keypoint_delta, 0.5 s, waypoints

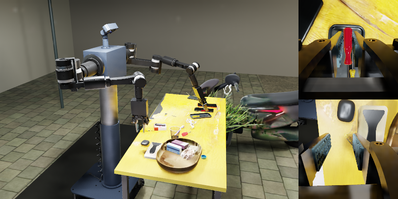R -51 722 1442, 3 99 12, 97 0 -26, 34. L 456 799 1969, 42 91 0, 21 -10 -97, 13. Camera 863, 0 34 94, 100 0 0

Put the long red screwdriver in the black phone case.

R500500500496500502504500499 L509504501496503513502500488
